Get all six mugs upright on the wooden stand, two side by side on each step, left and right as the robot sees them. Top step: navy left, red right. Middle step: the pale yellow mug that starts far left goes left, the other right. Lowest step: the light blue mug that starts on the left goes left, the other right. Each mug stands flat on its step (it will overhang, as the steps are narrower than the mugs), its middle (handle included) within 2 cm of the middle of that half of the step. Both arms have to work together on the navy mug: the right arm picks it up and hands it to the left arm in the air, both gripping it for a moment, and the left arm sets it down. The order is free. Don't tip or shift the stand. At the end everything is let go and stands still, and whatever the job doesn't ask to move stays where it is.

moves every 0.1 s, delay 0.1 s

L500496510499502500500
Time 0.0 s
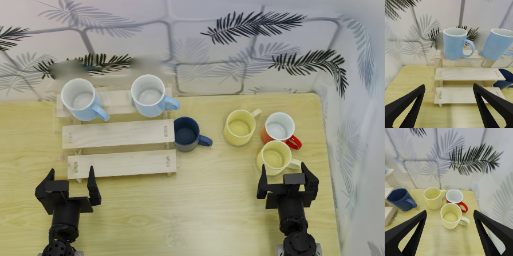C575 R557772303497540592600497504089e558757144 L433768300496537593600498504090e445758142

L497489522499504501500
L497482533498507501500
L495476539499508501500
L495476539499508501500
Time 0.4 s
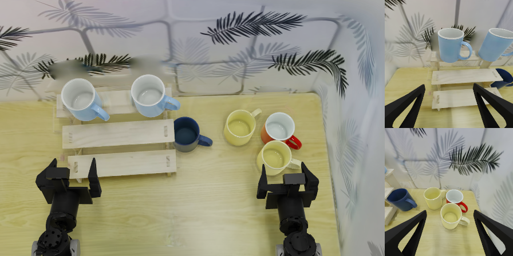C575 R557772303497540592600497504089e558757144 L435766307504541591600498497090e440761150

L494478538498507502500
L493478538498507502500
L494476539499508501500
L494481529500505501500
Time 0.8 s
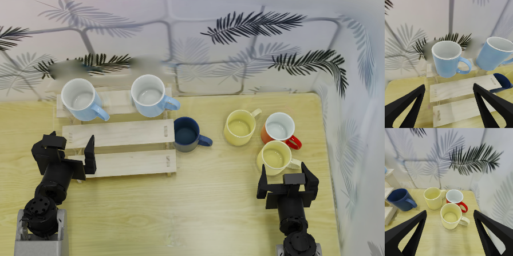C575 R557772303497540592600497504089e558757144 L434760320514545588599498485090e430765167

L495484526499504502500
L498488525498505501500e474497532
L500489525498505501500e473496532
L494485523500504502500
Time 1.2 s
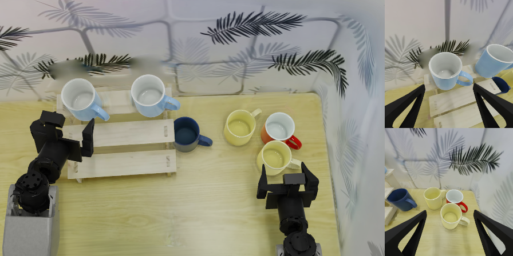C575 R557772303497540592600497504089e558757144 L436757329521548585597497477090e422765179

L492486519501503502500
L495490512
L496494510500501501500
L499496509
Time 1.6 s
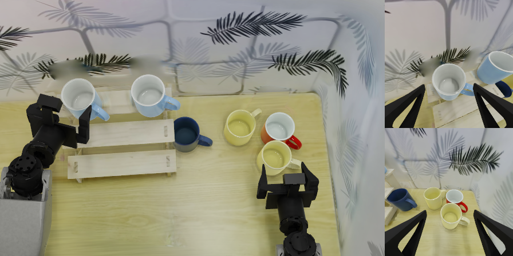C575 R557772303497540592600497504089e558757144 L434753336523548585596500474090e416763187

L499496510499501500500
L498493510500502500500e483494513
L498491511e480493513
L495493511500501502500
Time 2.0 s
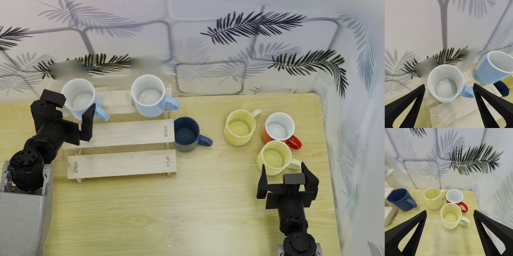C575 R557772303497540592600497504089e558757144 L436755338527550582595498470090e414763190

L494494508
L495493505
L498495503
L498495502
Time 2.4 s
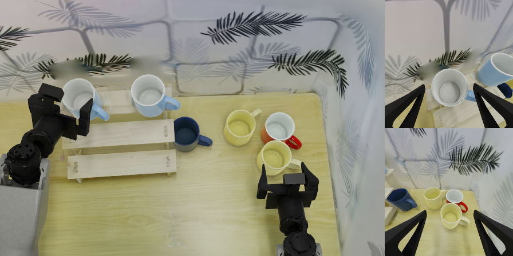C575 R557772303497540592600497504089e558757144 L435753340526550583595500470090e410761193

L498497502
L498498501
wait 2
L502504505
L504509510
L504511512
L504511512
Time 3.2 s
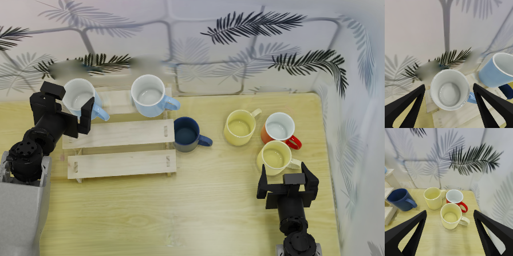C575 R557772303497540592600497504089e558757144 L435755342527551582595499470090e410761194

L501508509e494497506
L501506507e492496505
L501502504500501500476
L498500502500500501476
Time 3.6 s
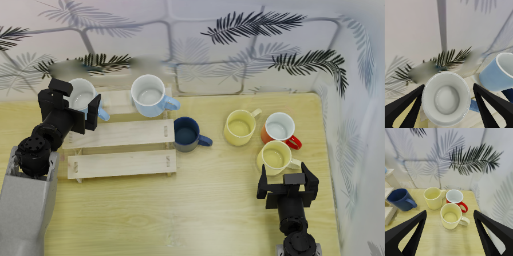C575 R557772303497540592600497504089e558757144 L438759345527550582595499470086e410761196

L499499501500500500485
L499499501501500500485
L499499501501500500485
L499491499
L499483497
L499484485500494500490
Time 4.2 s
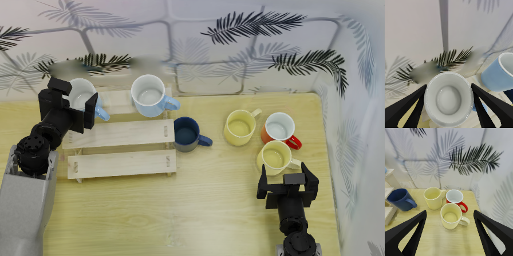C575 R557772303497540592600497504089e558757144 L437759345526551582595499470081e410761196

L498483476501489500490
L499487468502486499490e526510467
L505498462501487498490e529509461
L506500469501491498490
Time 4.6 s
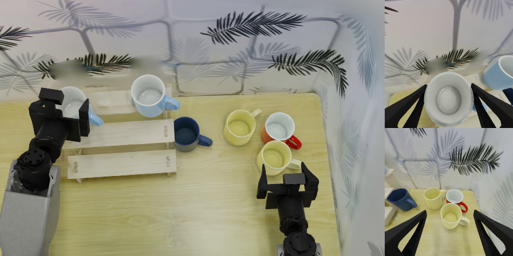C575 R557772303497540592600497504089e558757144 L433753336511551585599501486081e416763189

L504502471501490498490
L497500470502485500490
L496497477503488500490
L502506476502490498490e521500472
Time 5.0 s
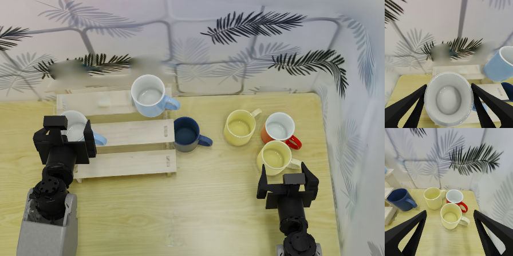C575 R557772303497540592600497504089e558757144 L433757323497552585600501503081e428765175

L499511473502487499490e522498468
L497507477502489500490
L498515481501490499490
L497523482501489499490
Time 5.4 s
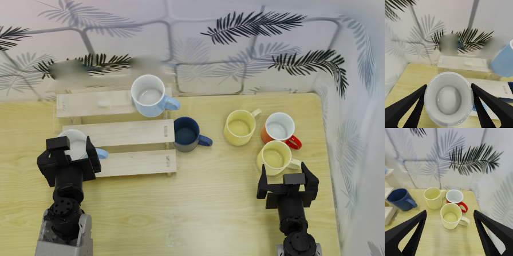C575 R557772303497540592600497504089e558757144 L433762314484552584598500518081e437765164

L495522484501488500490e518496480
L498524490500492499490e510497487
L499520499501495500490
L496513503502495500490
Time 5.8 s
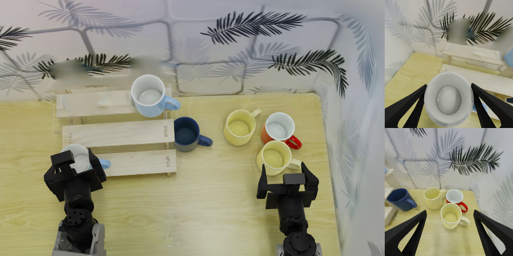C575 R557772303497540592600497504089e558757144 L432773308474553581595500531081e444764157

L495509502502495501490
L497506502502496500490
L498501502e495500501
L499500503e493500502
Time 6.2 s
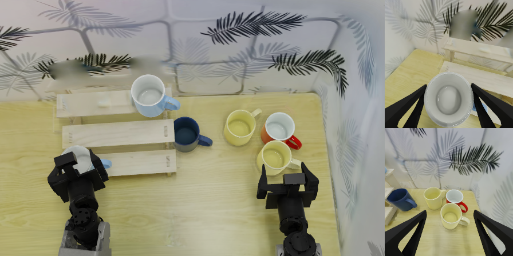C575 R557772303497540592600497504089e558757144 L431778308470553579593500536081e446764157

L497499504502498501490
L497500505502498501490
L497500505502498501490
L498501505502498501490
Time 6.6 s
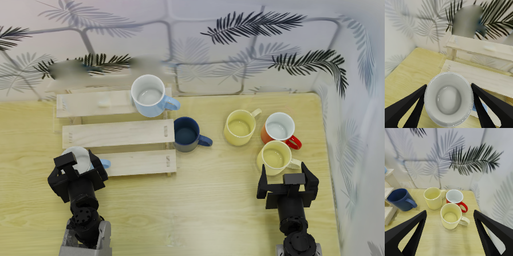C575 R557772303497540592600497504089e558757144 L430781309468553579593500538081e445764158

L498499504502498501490
L498496503
L499493503e495500502
L499492503e495500502
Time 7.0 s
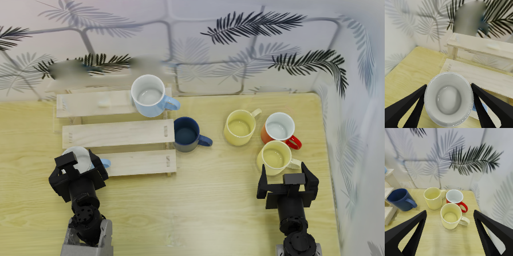C575 R557772303497540592600497504089e558757144 L429783309466553578592501539081e446764158

L500493503
L498494502
L500496501
L500498501
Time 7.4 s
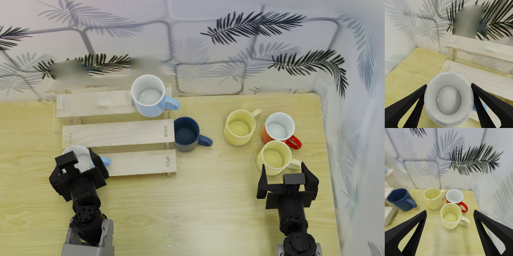C575 R557772303497540592600497504089e558757144 L430782310466552579592500540081e445764159

hold
hold
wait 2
L500507499
L501515499
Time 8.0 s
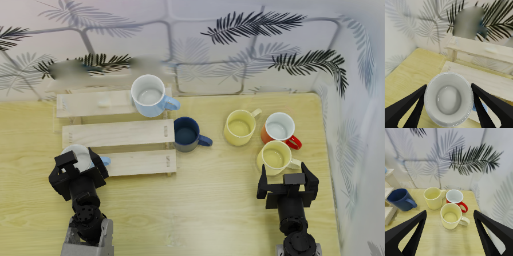C575 R557772303497540592600497504089e558757144 L430781310466551579592500540081e445764159

L500518498
L501518497
L501512498
L501509499
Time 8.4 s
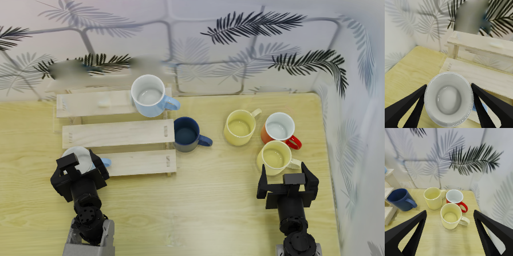C575 R557772303497540592600497504089e558757144 L429786310465551579592500540081e445764158

L501505499500500500514
L501503499500500500510
L501503499499500500508
L502507498
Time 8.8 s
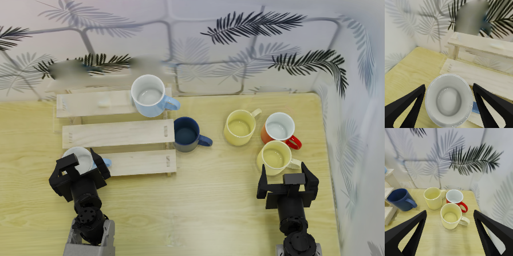C575 R557772303497540592600497504089e558757144 L429786310465549580591500541089e445764158

L502507498
L502506498
L504496495
L505486491
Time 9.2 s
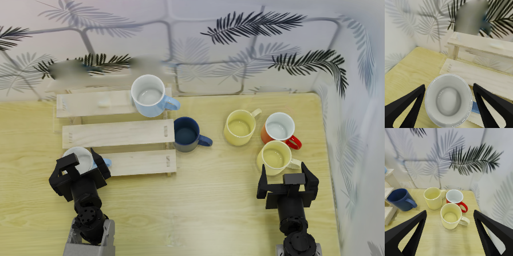C575 R557772303497540592600497504089e558757144 L429786310465550579592500540089e445764158

L513481495500504499500
L519484499500508500500
L529489504501512500500
L532492507501514500500
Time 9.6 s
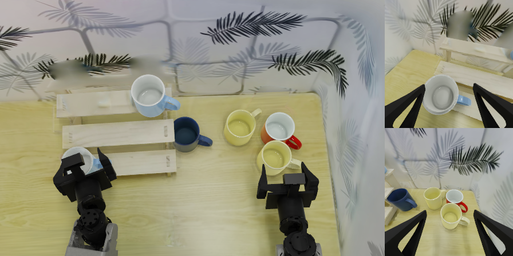C575 R557772303497540592600497504089e558757144 L436779310472549582594499533089e443764157

L523496507500511501500
L524498507500512501500
L530498509501514501500
L525499507500512501500
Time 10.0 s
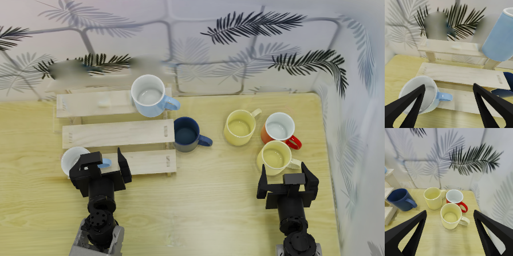C575 R557772303497540592600497504089e558757144 L449778312488549586599498515089e437763158

L525502506500512501500
L530503507501514500500
L523503506501511501500
L524504507501511501500
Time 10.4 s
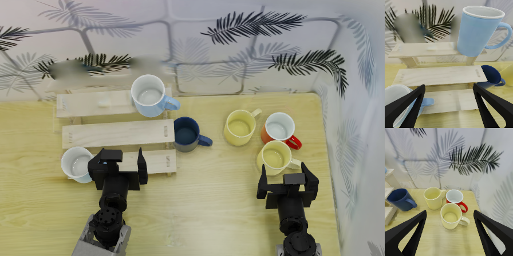C575 R557772303497540592600497504089e558757144 L462778314504549587600498496089e430764162

L530505508501513501500
L526504507500512501500
L523504508501512501500e482500520
L528506509501513501500
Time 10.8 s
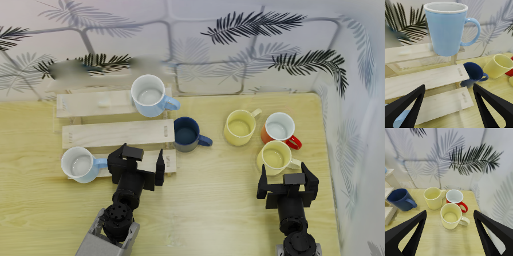C575 R557772303497540592600497504089e558757144 L473780315518548586598498480089e425764167

L522506509501511501500
L525505509501512500500
L529506510501513500500
L526507509500512501500
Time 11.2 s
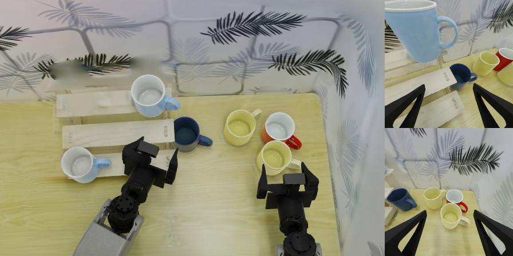C575 R557772303497540592600497504089e558757144 L486782318535547581592498461089e420764176

L522505512501511501500
L527506513501513500500
L521505513501511501500
L524504512501511501500
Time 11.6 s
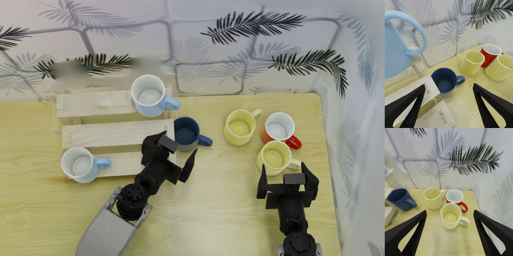C575 R557772303497540592600497504089e558757144 L498786321550547573583498445089e417764186

L528506513502513500500
L525507511501512500500
L523505514501511501500
L526504516501513500500
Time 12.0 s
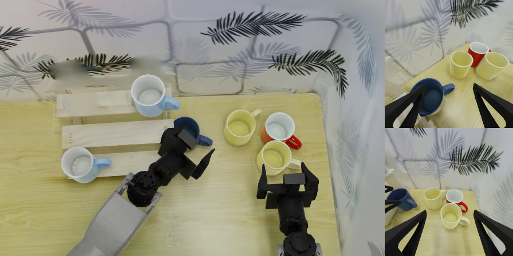C575 R557772303497540592600497504089e558757144 L509789323561546564573498432089e417763196

L523502516501511500500
L524502517501511500500
L528503516501512499500
L527504513501511500500
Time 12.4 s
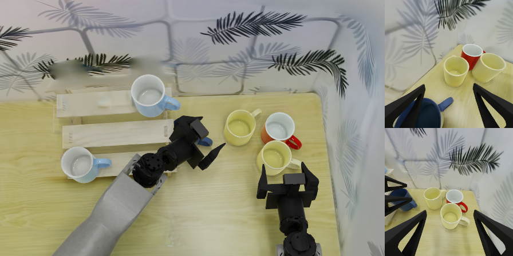C575 R557772303497540592600497504089e558757144 L519791328573545552559499419089e418761209

L521502514501509500500
L517501512501508500500
L514500512501506500500
L512501508501505500500
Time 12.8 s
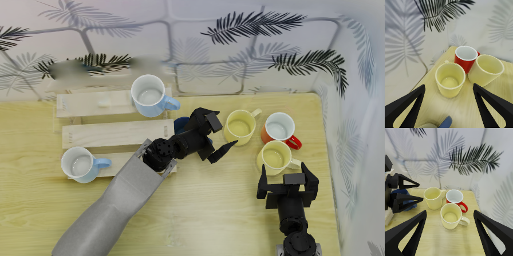C575 R557772303497540592600497504089e558757144 L527792331579544543548499412089e422759219

L510500506500504500500
L506500504
L506501504500502500500
L507502503500503500500
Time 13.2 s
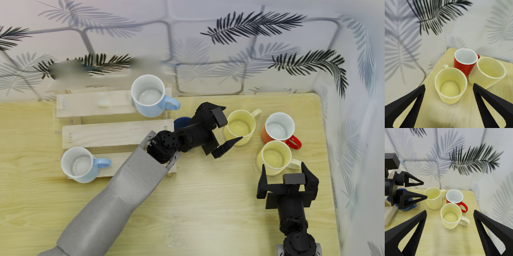C575 R557772303497540592600497504089e558757144 L531792334581544538543499410089e425758224

L508502503500504500500
L508499505501503499500
L505499505
L503500502
